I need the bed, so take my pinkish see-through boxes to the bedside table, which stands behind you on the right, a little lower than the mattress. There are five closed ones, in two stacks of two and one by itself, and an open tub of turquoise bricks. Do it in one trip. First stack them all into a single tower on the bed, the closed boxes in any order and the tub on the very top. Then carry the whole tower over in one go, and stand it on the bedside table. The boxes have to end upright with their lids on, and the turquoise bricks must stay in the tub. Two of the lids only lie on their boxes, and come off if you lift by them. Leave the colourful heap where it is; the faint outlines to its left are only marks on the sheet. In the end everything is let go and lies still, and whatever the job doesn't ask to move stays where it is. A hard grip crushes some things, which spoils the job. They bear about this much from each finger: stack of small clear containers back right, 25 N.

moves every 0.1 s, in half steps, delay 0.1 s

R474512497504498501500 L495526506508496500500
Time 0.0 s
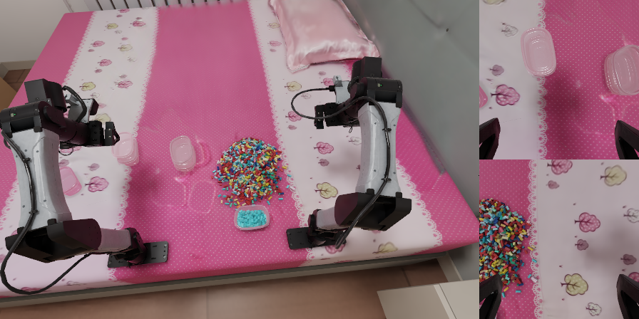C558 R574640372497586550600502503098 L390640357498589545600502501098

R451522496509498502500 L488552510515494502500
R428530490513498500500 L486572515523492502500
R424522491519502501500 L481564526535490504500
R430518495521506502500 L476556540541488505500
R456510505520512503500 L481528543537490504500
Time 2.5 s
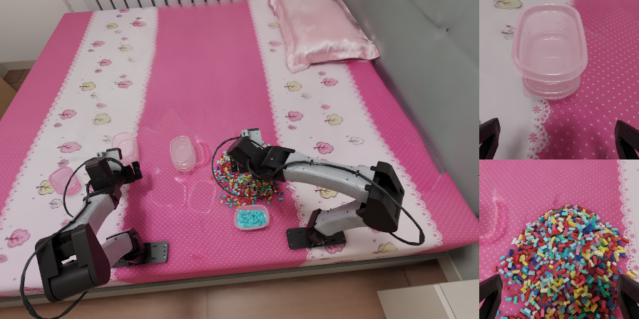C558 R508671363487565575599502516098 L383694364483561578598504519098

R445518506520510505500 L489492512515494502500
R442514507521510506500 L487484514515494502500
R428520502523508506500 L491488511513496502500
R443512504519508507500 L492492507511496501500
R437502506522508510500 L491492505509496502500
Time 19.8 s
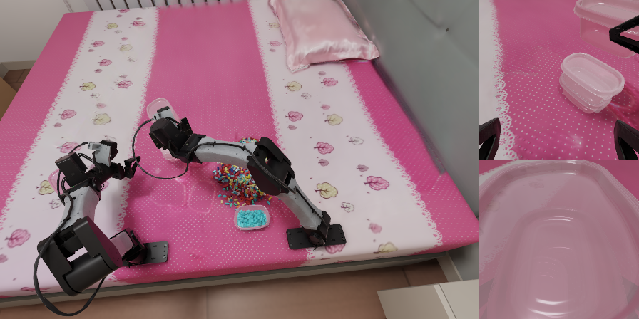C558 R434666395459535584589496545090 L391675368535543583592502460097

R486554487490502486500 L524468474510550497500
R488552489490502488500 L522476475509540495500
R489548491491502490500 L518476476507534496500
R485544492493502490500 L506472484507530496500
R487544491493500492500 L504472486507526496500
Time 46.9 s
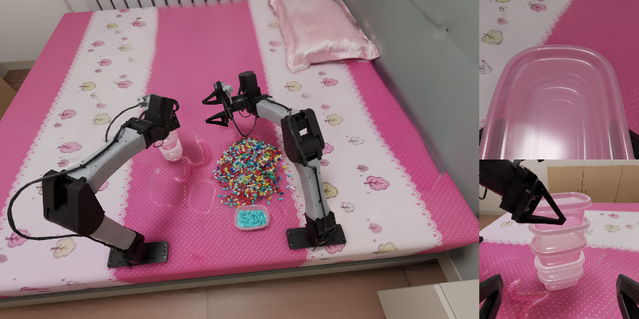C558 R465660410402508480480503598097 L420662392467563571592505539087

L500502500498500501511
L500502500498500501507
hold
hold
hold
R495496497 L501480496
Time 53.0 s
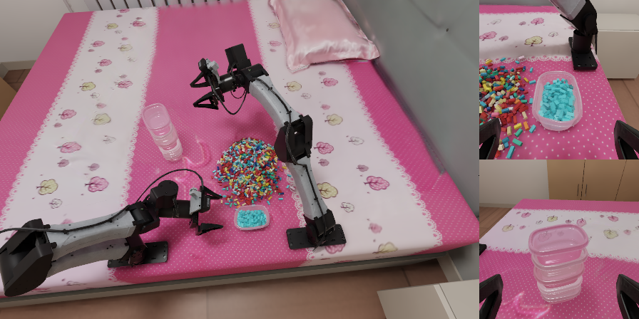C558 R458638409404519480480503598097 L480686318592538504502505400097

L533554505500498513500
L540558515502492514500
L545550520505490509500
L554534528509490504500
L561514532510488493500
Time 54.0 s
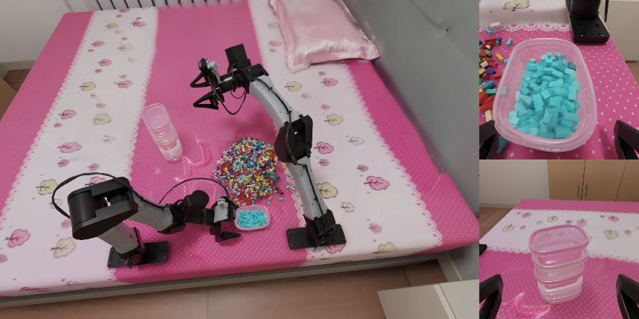C558 R458638409404518480480503598097 L495708317587550500499502400097

L569486524504490478500
L569488524504490478500
L550484523503490482500
L531482522502490487500
L516478520501492489495
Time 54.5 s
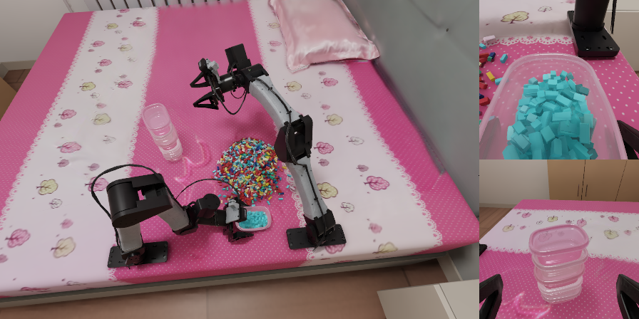C558 R458638409404518480480503598098 L505710317590543501500504400097

L512484519500492494495
L509490518501492496492
L509492516499492496492
L506494515499494498493
L505496511
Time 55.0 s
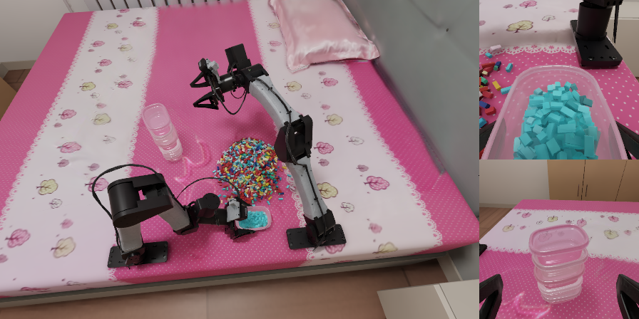C558 R458638409404518480480503598098 L506708319592540503501505400088

L504496507
L501498504
L500502500500500500506
L500502500
hold
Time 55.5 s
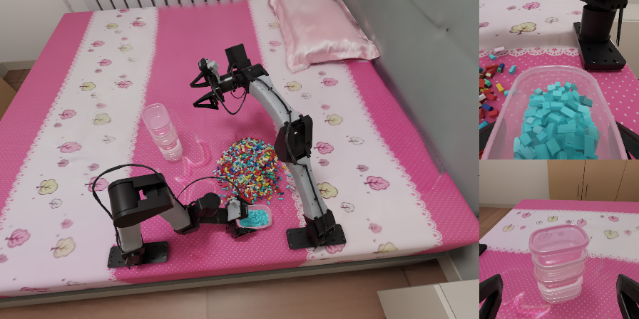C558 R458638409404518480480503598098 L507708319592539504503505400087

hold
hold
L500470500
L500444500
L493402504500496500500
L488368510501492498500
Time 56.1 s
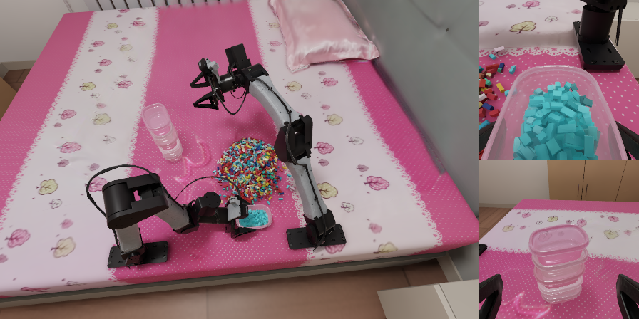C558 R458638409404518480480503598098 L507704319592540504503504400087

L461374524500478500500
L436400537496464507500
L413444546490452515500
L405466553489446518500
L402472558488442516500
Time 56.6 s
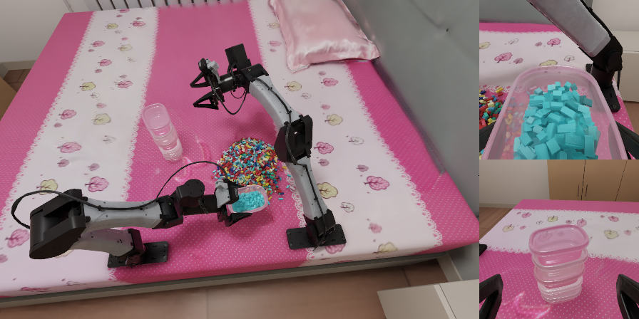C558 R458638409404518480480503598098 L499676324592532520519507402087

L401470560490442515500
L401464560491440513500
L403452560495440510500
L401446560496440507500
L399444561496440507500
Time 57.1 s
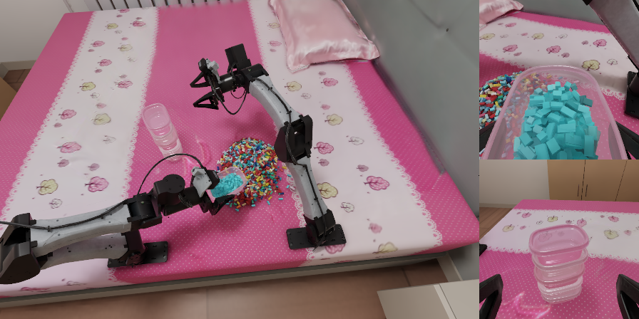C558 R458638409404518480480503598098 L482666333579537548550505414087

L397444561493438506500
L396444557495438506500
L396446557495440506500
L394448558495440506500
L400452556497442505500
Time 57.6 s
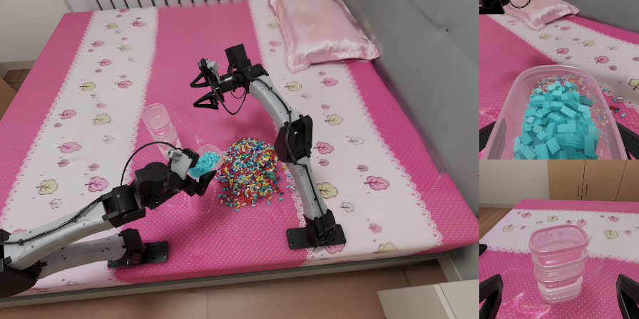C558 R458638409404518480480503598098 L465653344557539573578504437087

L407456552497446505500
L426472540497456505500
L427476542497458505500
L426474547497456505500
L435474540499462502500
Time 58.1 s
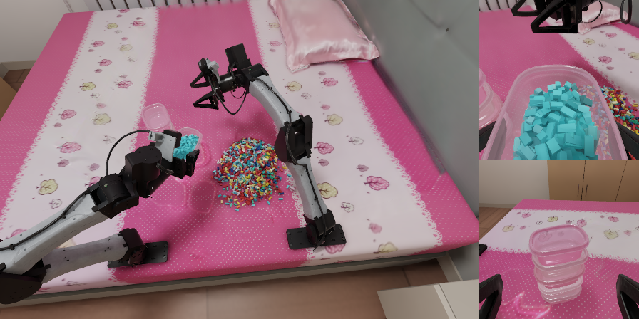C558 R458638409404518480480503598098 L451645353532541586593505463087

L436470544501460502500
L433472549501458502500
L442476544501462502500
L441478548501460502500
L438480551501458502500
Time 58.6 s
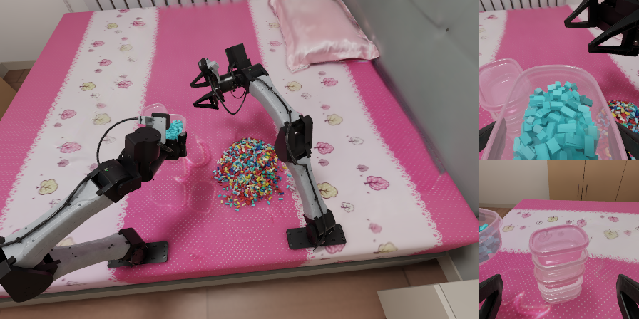C558 R458638409404518480480503598098 L441641363510542590599506486087

L443480548501462502500
L442484552501460502500
L441486555501458502500
L446486549503462503500
L443488554501460504500
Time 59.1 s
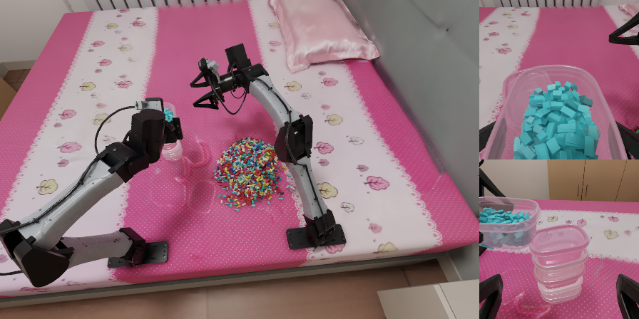C558 R458638409404518480480503598098 L433640375489543589599507509087

L442486552503458503500
L446480551504460501500
L450486544499466504500
L458490533497474505500
L462492528495478506500
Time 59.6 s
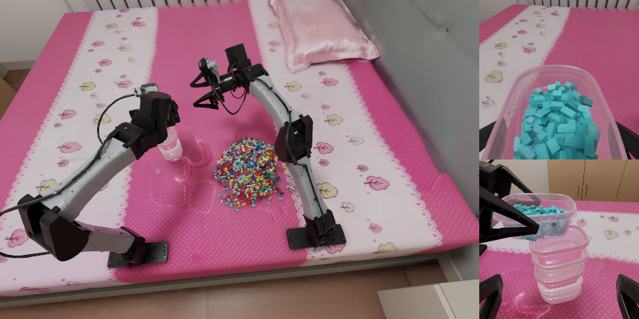C558 R458638409404518480480503598098 L426639386470544585595508530087

L466496518493482506500
L470498513494484508500
L475498507494488508500
L477498507492490509500
L477498507492492509500
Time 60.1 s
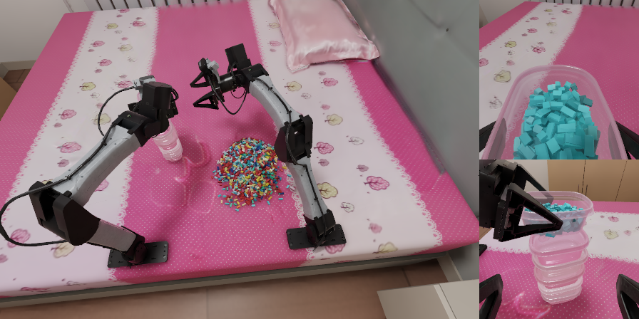C558 R458638409404518480480503598098 L423640392463546581593510536087

L479498506492494509500
L481502506490494509500
L484502503490496509500
L487500500492498509500
L490500495493498506500
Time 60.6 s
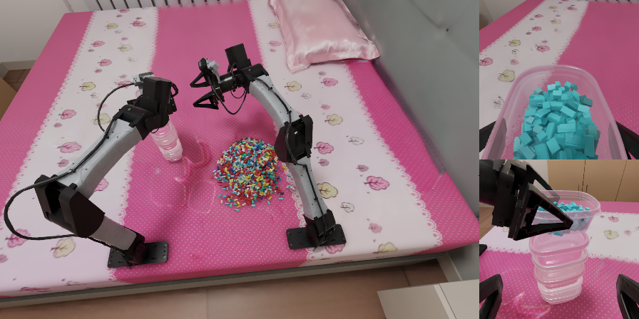C558 R458638409404518480480503598098 L421640395461548579591512538087

L491498492495498506500
L492498494495500506500
L492498494495500506500
L492496494
L494496495
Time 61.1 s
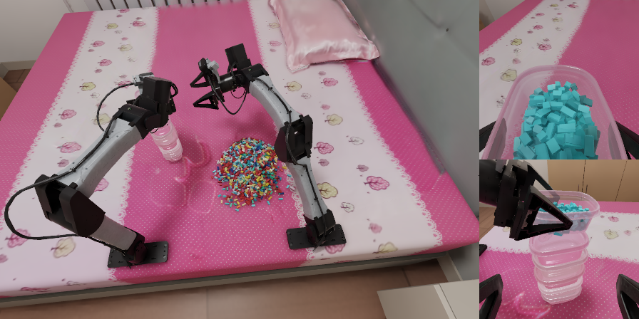C558 R458638409404518480480503598098 L420640394460549578591515538087

L497496497
L498498499
hold
L498496499
L498496499
L498496499
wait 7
L505496490502498501500
L510494483503500503500
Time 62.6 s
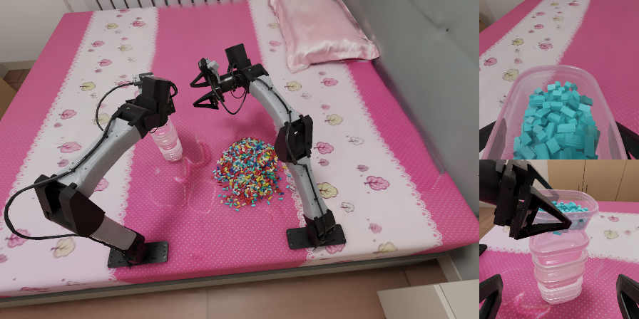C558 R458638408404518480480503598098 L420640394459549577591517538087

L511506486496500507500
L510522491486500508500
L507538496484500509500
L508544500487500506500
L509546502491500505500
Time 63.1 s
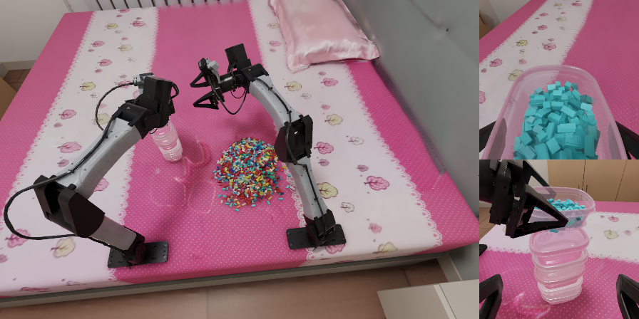C558 R458638408404518480480503598098 L420639392457549576590520539087

L511548503490502503500
L512546507492502502500
L516538512
L517536516
L518536518
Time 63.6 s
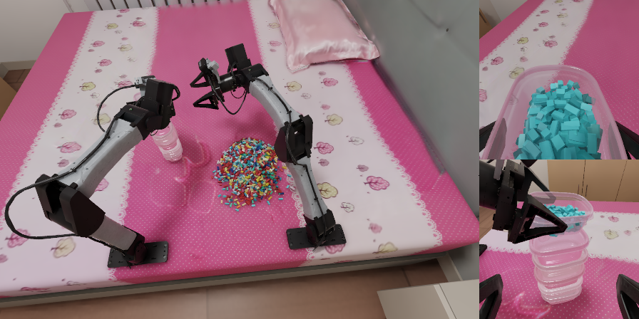C558 R458638408404518480480503598098 L420642392456550575590522539087

L517534514501502498500
L515532510507502496500
L512532505512502492500
L510526499518502491500
L509512495523502487500
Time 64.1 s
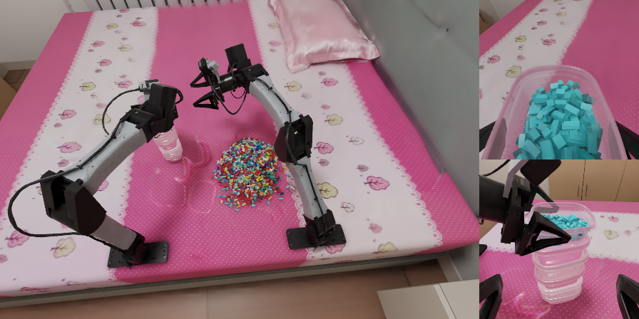C558 R458638408404518480480503598098 L420647394456548576590520539087

L509508495525502486500
L510510497525502486500
L510510497525502486500
L510514497518504491500
L510516499510504493500
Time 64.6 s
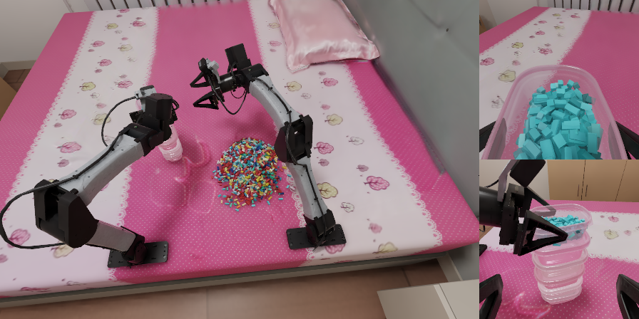C558 R458638408404518480480503598098 L419648392459540582591509542087

L513516500505504496500
L513518500
L513520500
L513520500
L512520499
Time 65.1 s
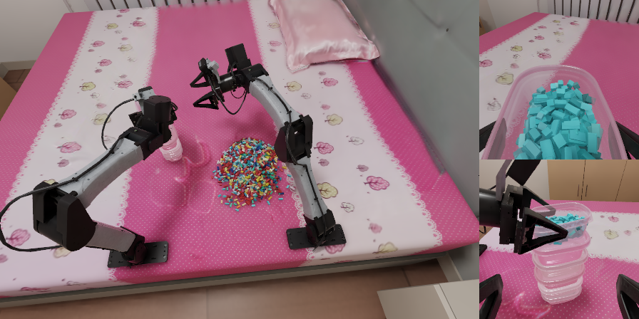C558 R458638408404518480480503598098 L419647392459536584590505542087

L510518499
L508518500
L506516500494502500500
L504516501494502500500
L504516499494502500500
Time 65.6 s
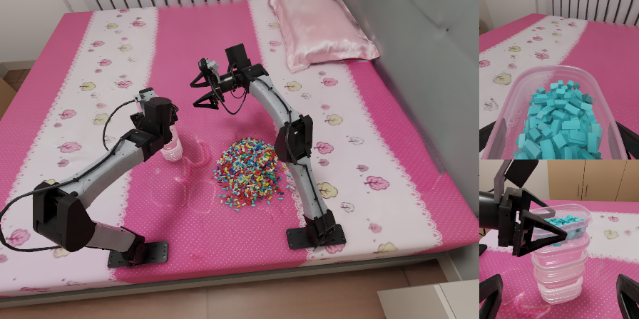C558 R458638408404518480480503598098 L420648392460535584591504542087

L504516499494502500500
L504516499494502500500
L504514499494502500500
L504512499
L502512499
L502510501
L502510501
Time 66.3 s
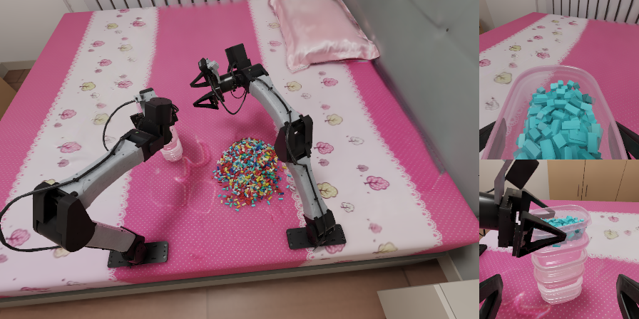C558 R458638408404518480480503598098 L420648392460536584591504542087

L502508501
L503504503
hold
hold
L500498500501500502514
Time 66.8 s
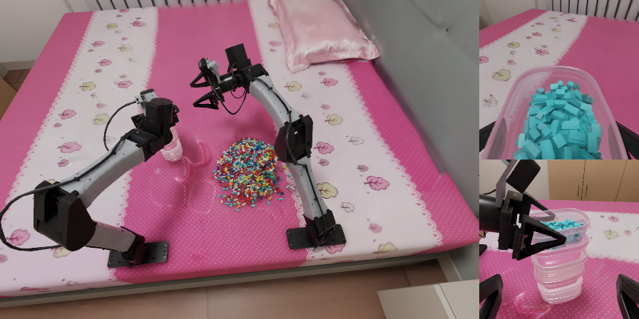C558 R458638408404518480480503598098 L420650392460538584591504541087

L500498500501500502511
L500494500502500501507
L494482502506498500500
L494478502508498500500
L494480502508498500500
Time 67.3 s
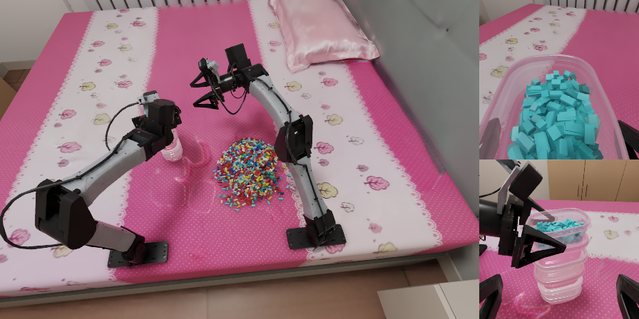C558 R458638408404518480480503598098 L421652392461541583592506540097

R497514490500510500500 L495460497508498500500
R495530483499518502500 L496442493508498500500
R493536475504530505500 L505422474508498498500
R480514481518536513500 L512406455506498498500
R476490497523530516500 L510424455
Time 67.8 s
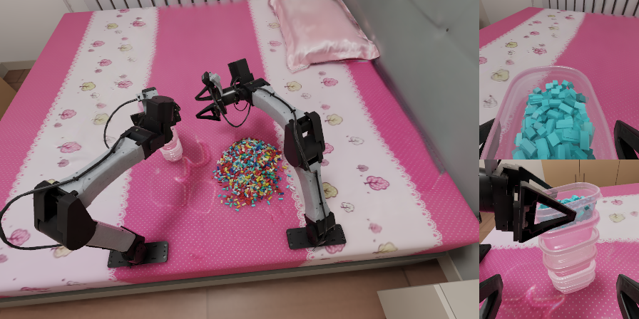C558 R460650403403522485488514598098 L423647391462539584592506539097

R474490503523534516500 L493444446502506501500
R479502506521540515500 L478466440501514502500
R481526493515546514500 L476480445499520504500
R476526490515548514500 L480488460499524504500
R475518493517548516500 L481502476497530505500
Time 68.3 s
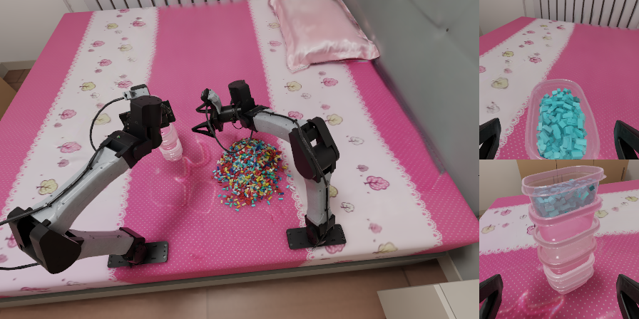C558 R459658395402520504507510599098 L422635381469535588595503532097

R477512498520552517500 L483510484497536505500
R480510502520552519500 L480506483501546504500
R480510502518554520500 L482496480504554501500
R478510504518554520500 L486492481506562500500
R480512504518556518500 L496494485509568502500
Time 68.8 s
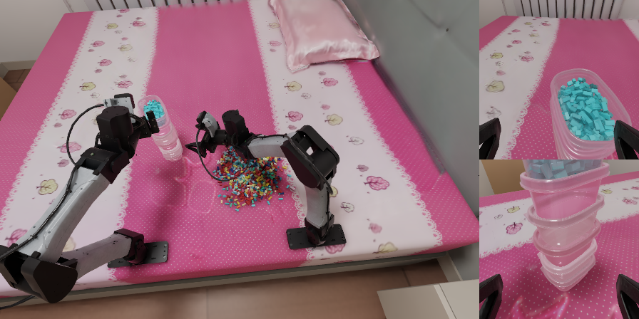C558 R455670387406518528530507595098 L411637376484537592599505515097

R479520506516556518500 L505502488509572502500
R481536508513556515500 L511506488507574502500
R481554508510556514500 L514504490509576502500
R483564507508558512500 L516502489511578501500
R483560505508558512500 L514508492510580499500
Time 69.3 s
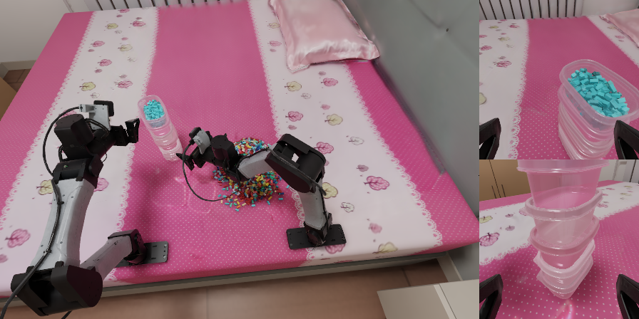C558 R449677381415511552553503585098 L401639374513536592599504485097

R485556504508558512500 L512514492510580499500
R483550505510558514500 L510510493512580499500
R478540509511558516500 L508498491516578497500
R479534508511556518500 L507492490516574497500
R486532508511552516500 L509494487516566497500
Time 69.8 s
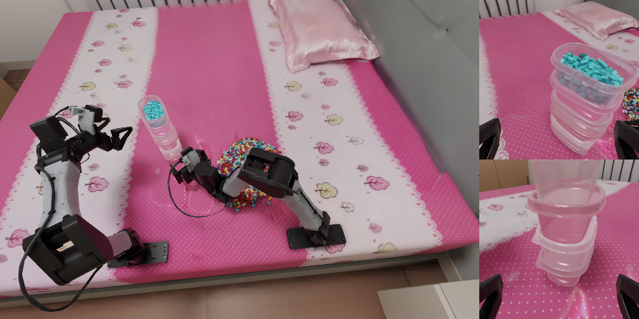C558 R443691375432509573573501568098 L395646377547535581586502450097

R494530508508546512500 L512498484513556496500
R505520511505536511500 L517494478511540495500
R507520510505530509500 L515494479508532491500
R504520507505526509500 L511494480506528492500
R497526503504524507500 L505494488505526490500
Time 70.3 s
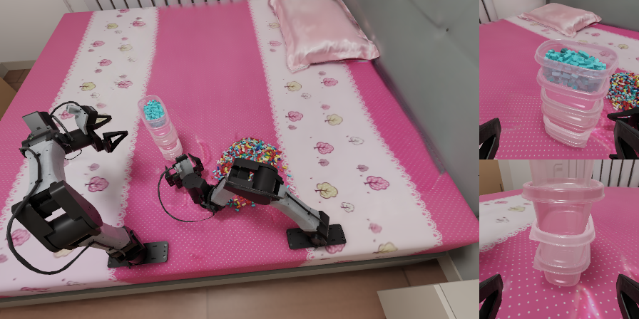C558 R440694374447503585585502553098 L394647379565533568571506429097

R495532497504520505500 L505498488503522489500
R497532497503518503500 L506496486502520487500
R499532498503518503500 L506492486502518487500
R500530500503518503500 L502490487502516487500
R499528498503516503500 L504490486500512485500
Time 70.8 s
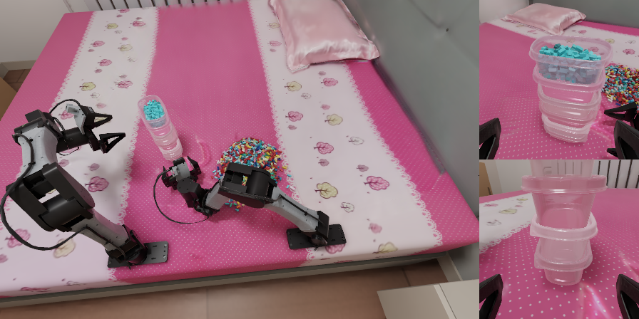C558 R438697373454501589589502546098 L392649380573533560561509421097

R504526499502512501500 L508486485500508485500
R506522500502510501500 L509482487499504484500
R506520500501508502500 L507480490499502484500
R506520500501508502500 L505480494499500484500
R504520501501506502500 L503482497499500484500
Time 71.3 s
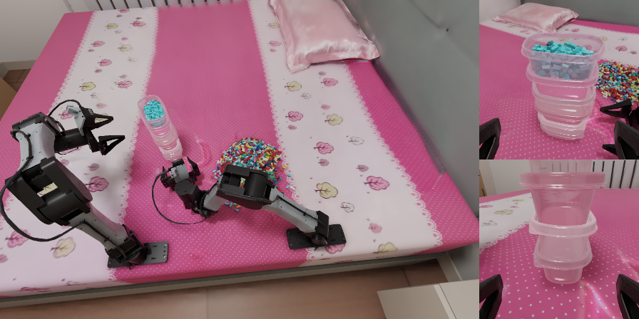C558 R437698373457500590590503543098 L392650379575533557557509419097

R504520499 L503486497500500485500
R502512499 L503490497499500490500
L502494499500500494500
R498494499 L502496499
R498494501
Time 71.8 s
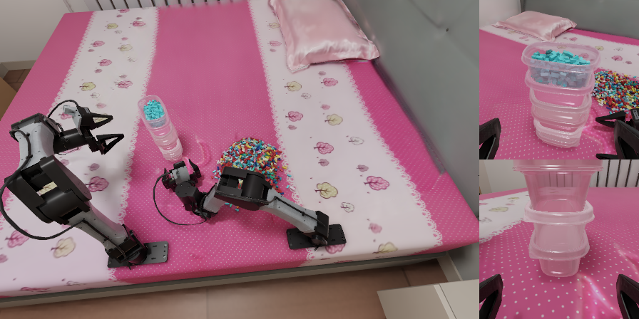C558 R438701372459500591591503541098 L393648378577528557558505419097

hold
hold
hold
R495504518
R490510536
R481514556501498498500
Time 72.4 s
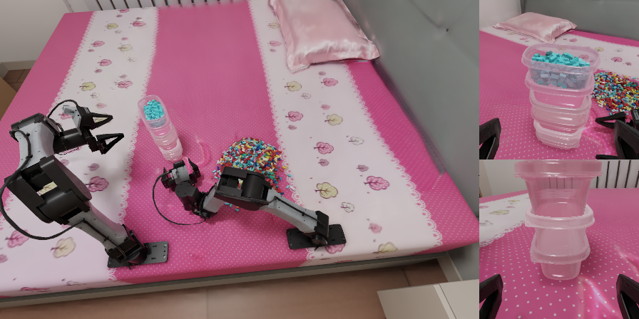C558 R437700373459499591591504541098 L393648378577527557558505419097

R480524568500496494500
R481530570499496490500
R479532564499496488500
R473530556499496490500
R471530552499494488500
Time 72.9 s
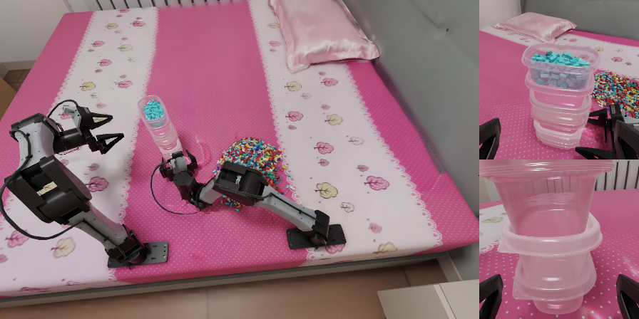C558 R433701385461496592592507539098 L393648378577527557558505419097

R473532552499494488500
R476532555498496486500
R485528542498496486500
R492526523496496487500
R498524509496496487495
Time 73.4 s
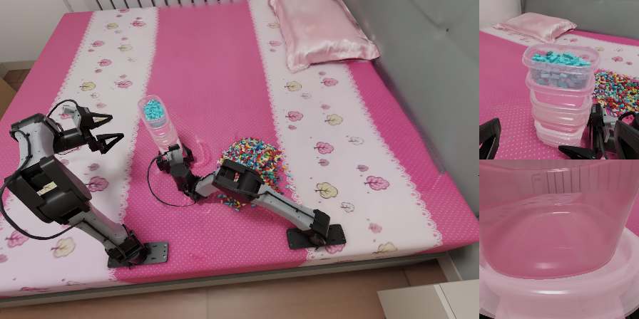C558 R429703394460496592591507540098 L393648378577527557558506419097

R497520505499496488495
R499516504499496490490
R499516504499498490490
R499514502500498492492
R501512502498498494500
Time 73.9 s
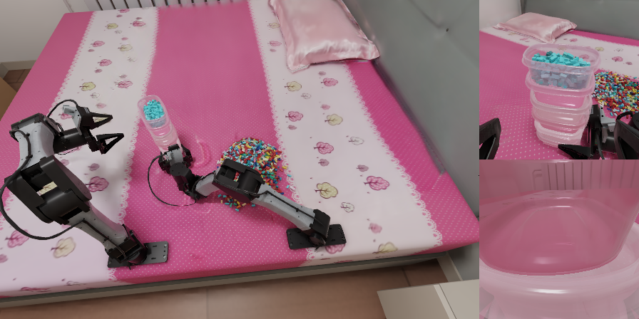C558 R428704394459498591591505541085 L393648378577527557558506419097

R501512502498498494500
R501512502
R501512502498498494495
R501512502498500494505
R501512502
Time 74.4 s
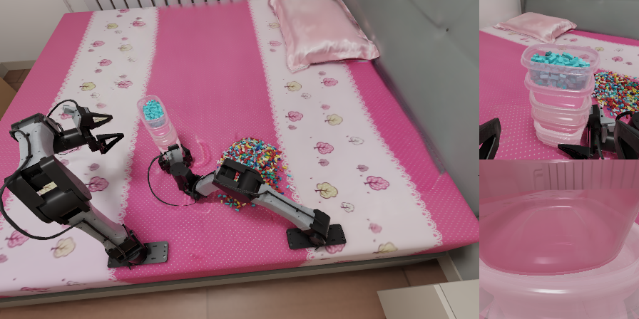C558 R428704394458498591591504542085 L393648378577527557558506419097

R502512501
R502512501
R502502501
R502492501
R502482499
R502470499499500498500
R502456501502500499500
R504444501504500501500
R504436499507500502500
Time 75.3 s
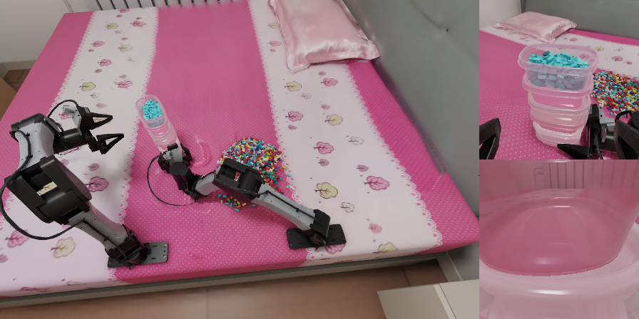C558 R428703395458499591591503542085 L393648378577528557558506419097

R506426498510502505500
R506426498509502508500
R506426498507504510500
R506428498508504512500
R504428499506504515500
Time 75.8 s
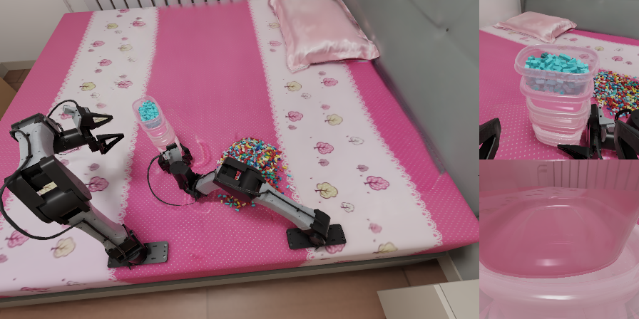C558 R428703395456500590590498544085 L393648378577528557558506419097

R506428498506504515500
R506428500506504515500
R504428501506504515500
R501430502507504517500
R499432502508504519500
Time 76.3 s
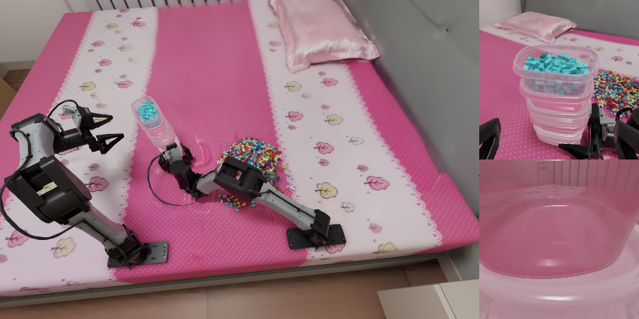C558 R428702394456502590590496544085 L393648378577528557558506419097

R498436501508504521500
R498444501508502519500
R496456501507500517500
R496470501504500513500
R496484499502500508500
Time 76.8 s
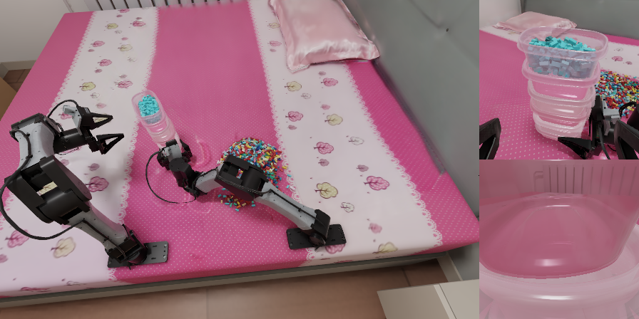C558 R429696395458497591591500542085 L393648378577528557558506419097

R496494501
R496496501
R496496501
R496498499
hold
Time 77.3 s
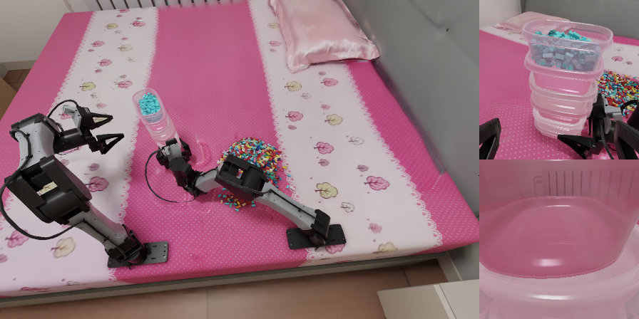C558 R429694395459495591591502541085 L393648378577528557558506419097

R498504501
R500506500
R500506500
R500508500
R500508500
R500508500
R510500505
R520492511
R537478518499502498500
R553464526
